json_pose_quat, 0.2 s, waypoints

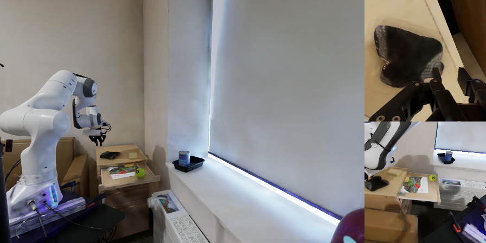R 626 448 123, 28 17 -95, -45 89 3, 31. Camera -364 -844 524, 88 46 -13, 46 -89 2
{"arm": {"position": [0.626, 0.448, 0.123], "rotation": [0.156, -0.224, 0.961, 0.050], "gripper": 0.031}}

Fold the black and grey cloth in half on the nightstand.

{"arm": {"position": [0.662, 0.475, 0.086], "rotation": [0.179, -0.255, 0.949, 0.048], "gripper": 0.032}}
